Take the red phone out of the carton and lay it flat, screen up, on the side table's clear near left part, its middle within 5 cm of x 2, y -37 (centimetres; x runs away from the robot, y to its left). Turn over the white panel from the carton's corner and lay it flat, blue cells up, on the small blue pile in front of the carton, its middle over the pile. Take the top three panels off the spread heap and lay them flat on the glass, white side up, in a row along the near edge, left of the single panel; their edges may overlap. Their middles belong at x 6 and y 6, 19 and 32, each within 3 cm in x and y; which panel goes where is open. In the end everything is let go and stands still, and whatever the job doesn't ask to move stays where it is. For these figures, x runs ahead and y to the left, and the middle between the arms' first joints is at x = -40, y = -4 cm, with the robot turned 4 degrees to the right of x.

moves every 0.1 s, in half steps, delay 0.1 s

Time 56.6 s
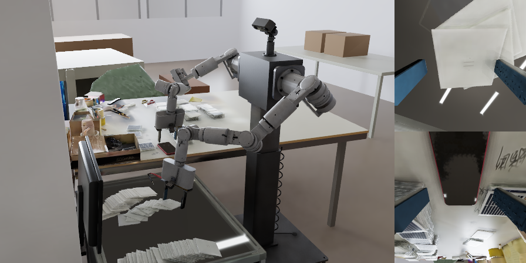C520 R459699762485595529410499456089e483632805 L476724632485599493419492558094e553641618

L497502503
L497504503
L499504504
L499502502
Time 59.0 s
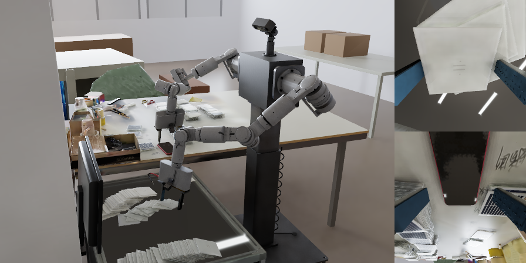C520 R459699762485595529410499456089e483632805 L472727634485599493418492557094e550638623

L499504502
hold
hold
hold
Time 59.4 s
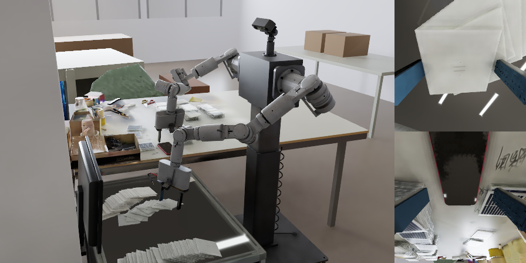C520 R459699762485595529410499456089e483632805 L471727634485599491418493557094e548636625

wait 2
L500500500500500500495
L500500500500500500495
L500500500498500499493
L500500500498500499493
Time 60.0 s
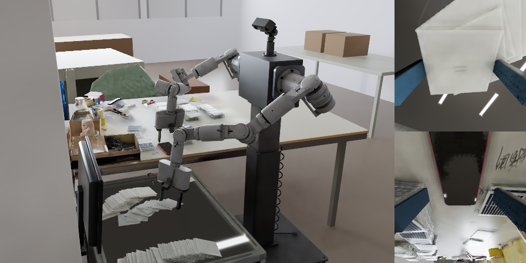C520 R459699762485595529410499456089e483632805 L471727634485599491418493557090e548636625

L500500500500500500493
L500500500500500500495
L498500499500500500495
L500492500500500500507
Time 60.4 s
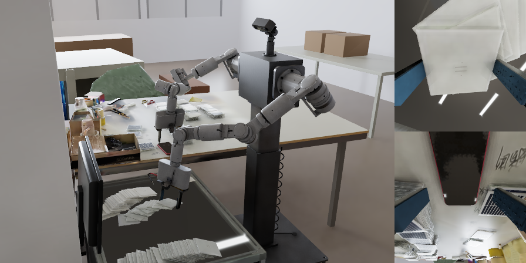C520 R459699762485595529410499456089e483632805 L471726634485599491418493557089e548636626

L502484501
L506478502
L509476503
L508484503
